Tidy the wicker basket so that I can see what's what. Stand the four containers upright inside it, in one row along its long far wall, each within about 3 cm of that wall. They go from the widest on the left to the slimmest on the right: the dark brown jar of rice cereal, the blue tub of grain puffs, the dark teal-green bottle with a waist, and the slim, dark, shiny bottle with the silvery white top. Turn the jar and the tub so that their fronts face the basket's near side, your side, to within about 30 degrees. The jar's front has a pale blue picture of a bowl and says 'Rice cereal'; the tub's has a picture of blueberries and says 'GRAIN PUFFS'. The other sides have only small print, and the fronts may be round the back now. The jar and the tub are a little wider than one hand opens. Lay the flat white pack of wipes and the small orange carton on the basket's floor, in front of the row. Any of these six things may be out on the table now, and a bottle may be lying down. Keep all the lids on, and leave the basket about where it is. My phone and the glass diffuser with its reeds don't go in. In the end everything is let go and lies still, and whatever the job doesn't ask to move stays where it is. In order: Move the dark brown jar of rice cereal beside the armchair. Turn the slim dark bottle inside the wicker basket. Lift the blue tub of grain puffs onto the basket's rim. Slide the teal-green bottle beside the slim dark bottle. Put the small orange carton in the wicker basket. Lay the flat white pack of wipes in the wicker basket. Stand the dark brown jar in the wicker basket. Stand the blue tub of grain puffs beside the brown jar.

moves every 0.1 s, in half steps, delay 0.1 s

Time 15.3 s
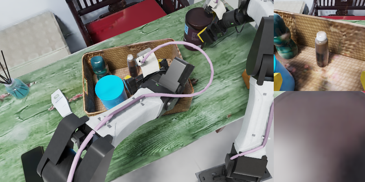C560 R547655404435564540552500585091 L486644350455543578587500550094

R496500496
R496500496
R496500496
R498500496
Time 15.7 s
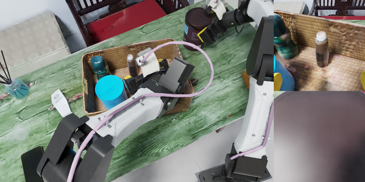C560 R547655404434564540552500585091 L486644350455543578587500550094

R498502496
R498502496
R498500496
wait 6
R500500498498500500514 L500500500500500500460
L500500500500500500460
L500500500500500500471
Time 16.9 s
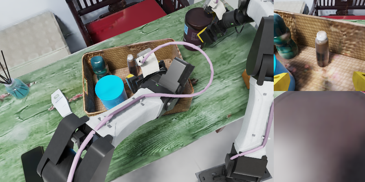C560 R547656404434564539552501585092 L486644350455543578587501550065

R502496504 L500500500500500500491
R504494508 L500500500500500500495
R503494510
R503494510506500498500
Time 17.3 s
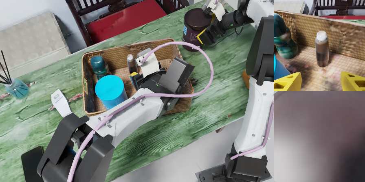C560 R546656402434564538552504585093 L486644350455543578587501549047

R503494510
R514488499 L493508528502502500500
R527482489504498498500 L485518555502504498500
R529480486 L487522563502506498500
R541464474506500496500 L472530571
R554448471510502495500 L470526574502502496500
